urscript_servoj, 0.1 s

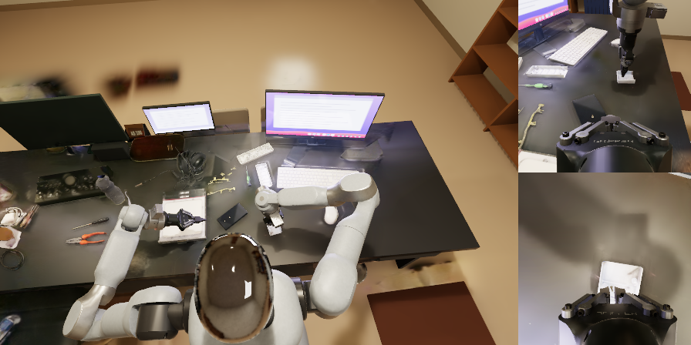R joints 19 59 -88 102 -29 30 -65, 396 -146 15, 3 -13 -99, -29 95 -13, 8. L joints 68 -34 -25 -102 -23 17 71, 402 170 150, 14 -82 -56, -99 -17 0, 0. Camera -104 -43 1278, 54 -4 -84, -10 -99 -2
servoj([0.3375, 1.0238, -1.5311, 1.7885, -0.5047, 0.5210, -1.1417]) # right
rq_move(236) # right
servoj([1.1783, -0.5920, -0.4436, -1.7759, -0.4011, 0.2927, 1.2466]) # left
rq_move(255) # left

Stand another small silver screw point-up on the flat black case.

servoj([0.3609, 1.0321, -1.5627, 1.7953, -0.4999, 0.5069, -1.1212]) # right
rq_move(235) # right
rq_move(254) # left
